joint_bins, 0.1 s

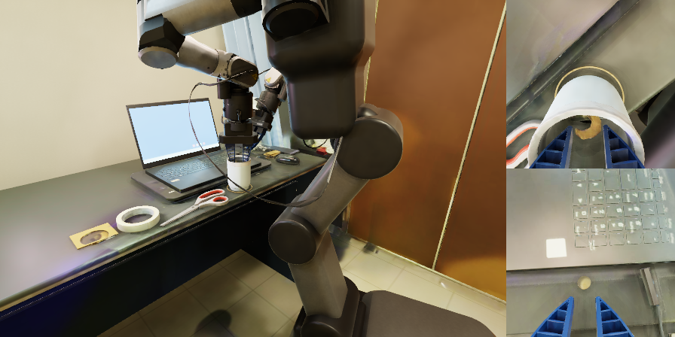R joints -48 -84 85 -100 57 -22 16, 314 -270 67, 20 49 -85, 93 -37 0, 17. L joints -82 29 -94 -114 -117 -70 -140, 226 -13 88, 4 -8 -100, -85 -53 1, 24. Camera -188 720 378, 42 -84 -35, -90 -44 0

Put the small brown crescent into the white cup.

128 128 128 128 128 128 128 59 127 129 130 126 130 126 127 88
